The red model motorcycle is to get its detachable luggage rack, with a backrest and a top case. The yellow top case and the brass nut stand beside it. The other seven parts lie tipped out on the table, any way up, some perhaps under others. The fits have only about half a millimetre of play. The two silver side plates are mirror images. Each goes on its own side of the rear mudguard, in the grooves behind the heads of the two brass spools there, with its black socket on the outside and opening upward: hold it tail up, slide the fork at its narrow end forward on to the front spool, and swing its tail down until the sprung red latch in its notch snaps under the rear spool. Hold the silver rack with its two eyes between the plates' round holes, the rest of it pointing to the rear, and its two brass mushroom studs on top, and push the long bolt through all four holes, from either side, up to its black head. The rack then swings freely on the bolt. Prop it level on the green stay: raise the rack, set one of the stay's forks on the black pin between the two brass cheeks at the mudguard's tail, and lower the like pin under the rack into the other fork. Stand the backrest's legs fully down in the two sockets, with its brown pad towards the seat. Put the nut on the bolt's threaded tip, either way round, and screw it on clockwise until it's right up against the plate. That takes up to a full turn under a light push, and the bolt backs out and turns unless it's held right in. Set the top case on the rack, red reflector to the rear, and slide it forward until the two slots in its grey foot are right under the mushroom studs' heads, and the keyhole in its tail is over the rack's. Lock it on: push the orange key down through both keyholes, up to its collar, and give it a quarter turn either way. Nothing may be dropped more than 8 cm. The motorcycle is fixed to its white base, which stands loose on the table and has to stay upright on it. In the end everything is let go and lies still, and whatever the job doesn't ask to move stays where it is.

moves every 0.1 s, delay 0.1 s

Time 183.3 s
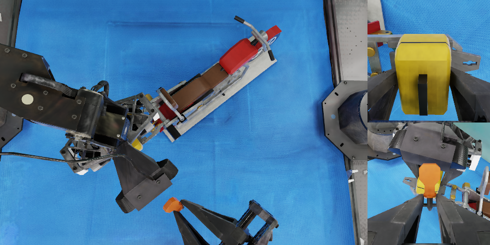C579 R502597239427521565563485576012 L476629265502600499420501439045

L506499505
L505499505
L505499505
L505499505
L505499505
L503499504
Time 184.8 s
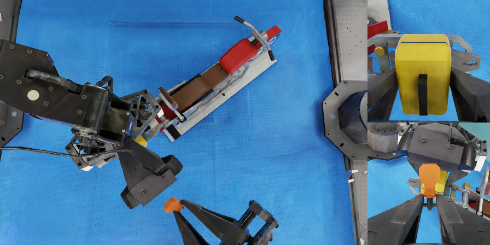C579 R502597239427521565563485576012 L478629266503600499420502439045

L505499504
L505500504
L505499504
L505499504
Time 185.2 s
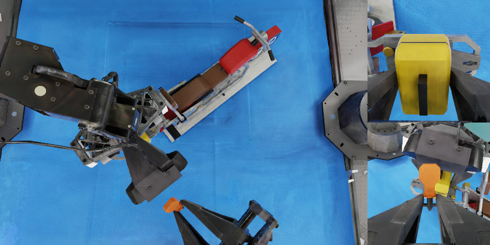C579 R502597239427521565563485576012 L479629268503600499421502439045

L506499504
L504500502
L502499501
L502499501
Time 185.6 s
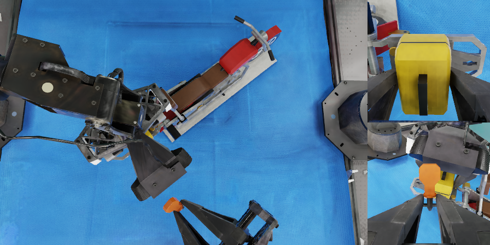C579 R502597239427521565563485576012 L480629269502600499421501439045

L502499501
L502500501
L502500501
L502500501
L502500501
L502500501500500499514
L502500501500500499513
L502500501500500500511
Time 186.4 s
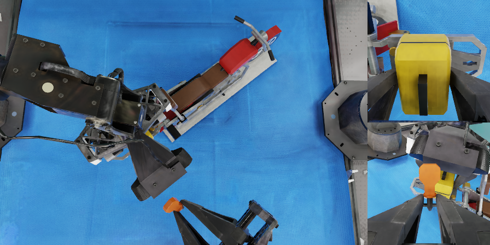C579 R502597239427521565563485576012 L481629269503600499421502439055

hold
L498499498
L498499498
L498500499
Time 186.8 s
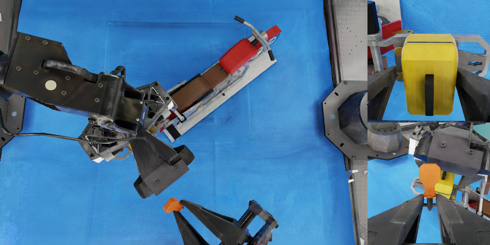C579 R502597239427521565563485576012 L481629270502600499421502439056

L499499498
L499499498
L499489498
L499478498
L501461497498506495489
L503450495496512491489
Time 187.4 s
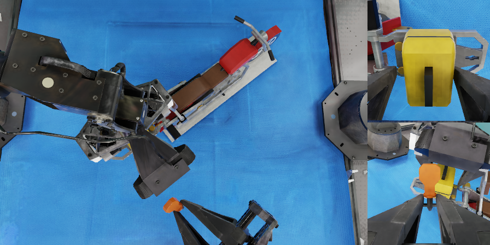C579 R502597239427521565563485576012 L481624269502600499419501441053

R497503509497499500490 L505447491494521486476
R495505518493499501490 L506451489493528483482
R493509529489499500490 L508459488494532482484
R492509538487501501490 L509465488495533481493
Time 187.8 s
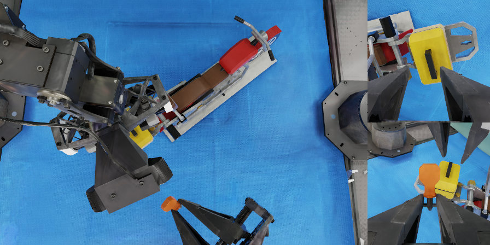C579 R500600242425525561561490579012 L483608265517598489405513471027

R494508534489501501490 L509470489497532481494
R496506526492501500490 L509472489498532481500
R499503515495501500490 L509475489500531481500
R501501508 L509476489501531481500
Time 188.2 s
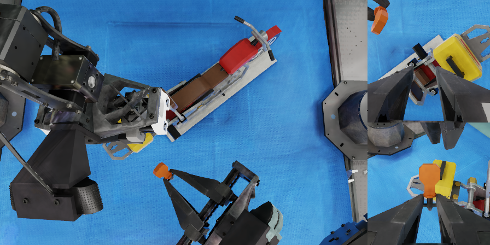C579 R498602250426531559562499578012 L487599261531592477407534513021

R502501505 L508477489502531481500
R502500504 L508478489503530481500
R502500504 L507482491503524484500
R502499503 L506484493502518486500
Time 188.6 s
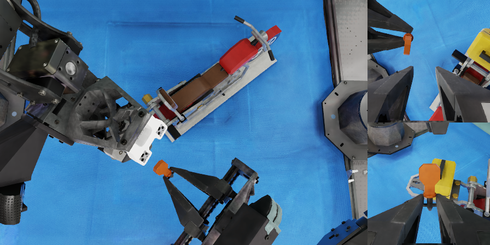C579 R498602251426532559562499578012 L490592256540586467429551548021

R501500503 L504490497500509492500
R500500502 L502494500499502496500
L501497501
L501498501
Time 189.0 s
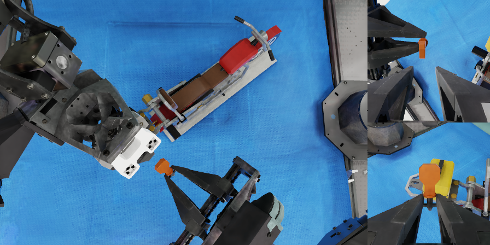C579 R498602251426532559562500578012 L491590255543583465437556554021

L500499501
hold
L505508496500499502500
L509517491501499504500
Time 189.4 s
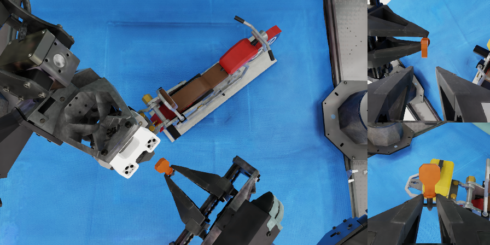C579 R498602251426532559562500578012 L491589255543583465437556554021

L510520490501500504500
L509519489
L508517491501500502500
L506517492
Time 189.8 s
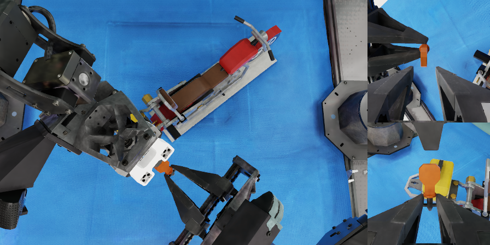C579 R498602251426532559562500578012 L494594253542584465435554554021

L504517493
L503517494
L502517494501500503500
L501513495
